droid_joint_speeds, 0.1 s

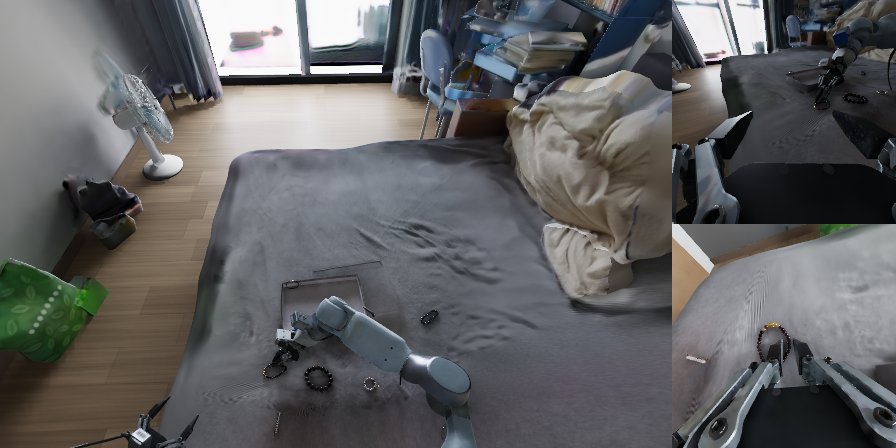R joints 13 85 -57 60 47 -32 -60, 455 241 24, -30 65 -70, 95 19 -23, 17. L joints 119 -64 -97 -117 -48 17 59, 301 442 154, 88 -39 -26, -39 -92 2, 101. Camera 151 24 1113, 64 2 -76, 3 -100 0

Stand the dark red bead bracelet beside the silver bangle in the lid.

[0.00, 0.02, -0.01, -0.02, 0.01, 0.01, 0.00, 1.00, 0.00, 0.00, 0.00, 0.00, 0.00, 0.00, 0.00, 0.00]
